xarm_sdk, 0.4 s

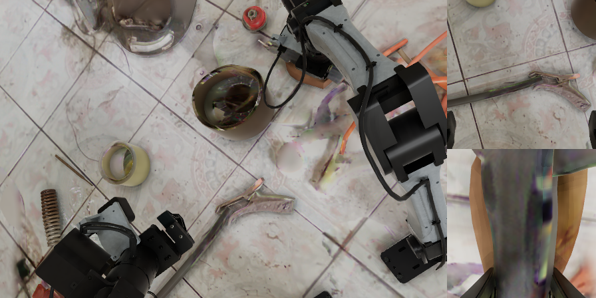R 430 -226 65, 8 4 -100, 41 -91 0, 38. L 276 208 310, 45 0 -90, 0 -100 0, 98. Camera 118 -82 868, 34 17 -92, -53 -77 -34
right.set_servo_cartesian([430.5, -225.9, 65.3, -180.0, -5.2, 24.5])
right.set_gripper_position(330)
left.set_servo_cartesian([276.0, 207.8, 310.1, 179.7, -26.4, 0.3])
left.set_gripper_position(850)

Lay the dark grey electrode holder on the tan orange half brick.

right.set_servo_cartesian([427.4, -225.1, 62.3, -179.6, -4.7, 24.5])
right.set_gripper_position(0)
left.set_servo_cartesian([276.0, 207.7, 310.1, 179.7, -26.4, 0.3])
